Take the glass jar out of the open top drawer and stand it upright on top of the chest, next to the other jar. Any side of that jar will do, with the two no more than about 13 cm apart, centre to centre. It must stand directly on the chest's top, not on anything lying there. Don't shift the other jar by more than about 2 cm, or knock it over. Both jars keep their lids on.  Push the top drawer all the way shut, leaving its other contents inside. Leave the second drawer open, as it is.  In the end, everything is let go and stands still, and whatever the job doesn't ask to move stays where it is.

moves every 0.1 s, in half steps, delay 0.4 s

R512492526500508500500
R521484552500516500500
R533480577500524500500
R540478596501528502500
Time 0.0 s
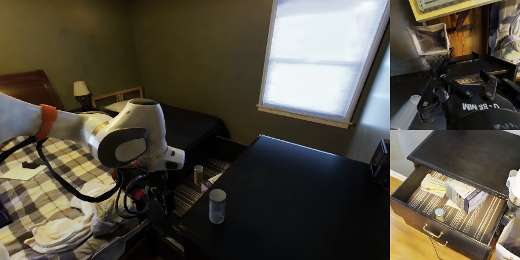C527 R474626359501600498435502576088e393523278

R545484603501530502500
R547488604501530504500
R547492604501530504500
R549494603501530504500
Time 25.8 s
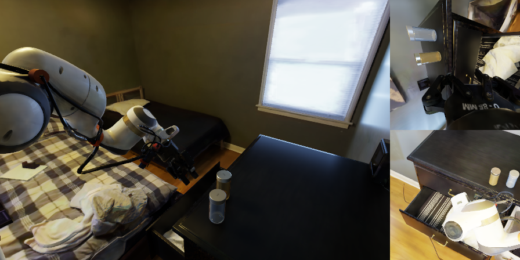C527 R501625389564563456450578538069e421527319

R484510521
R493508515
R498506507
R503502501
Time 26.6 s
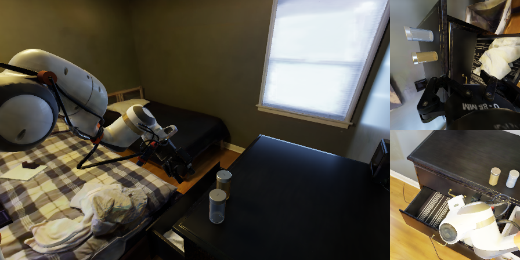C527 R497626392561564454448577538088e422528322

R500498496
R500498496
R500498496
R500498496
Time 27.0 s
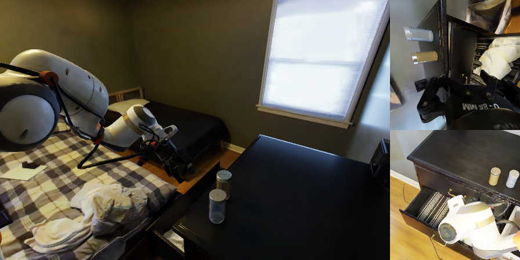C527 R497626392561564454449577538088e422528322

R500498496
R500498496
R500498496
hold
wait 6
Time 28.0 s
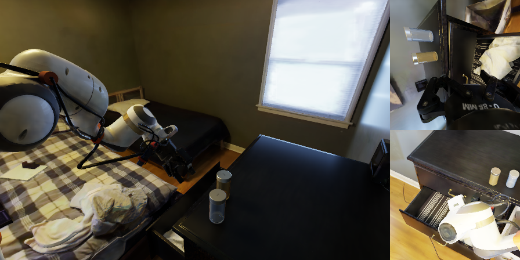C527 R497626392561564454449577539088e422528322

hold
hold
hold
hold
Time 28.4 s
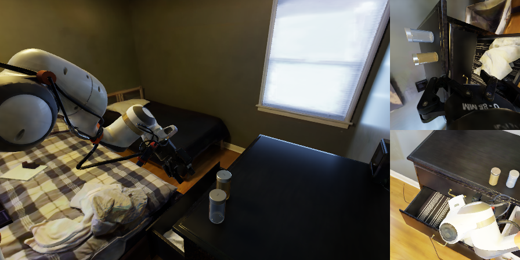C527 R497626392561564454449577539088e422527321

done
